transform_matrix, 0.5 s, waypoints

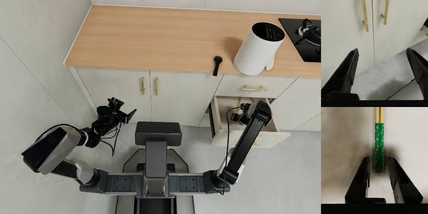R 412 -565 -202, 50 -19 -85, -37 -93 -1, 30. L 296 143 112, 81 -48 -34, -51 -86 1, 74. Camera -165 0 836, 54 -2 -84, 0 -100 3
right matrix: 0.786 -0.369 0.496 0.412 -0.318 -0.929 -0.189 -0.565 0.531 -0.009 -0.848 -0.202; gripper: 0.030
left matrix: 0.296 -0.511 0.807 0.296 -0.170 -0.860 -0.482 0.143 0.940 0.006 -0.341 0.112; gripper: 0.074

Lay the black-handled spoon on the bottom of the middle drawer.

right matrix: 0.805 -0.362 0.470 0.374 -0.327 -0.932 -0.157 -0.470 0.495 -0.027 -0.868 -0.027; gripper: 0.039
left gripper: 0.075
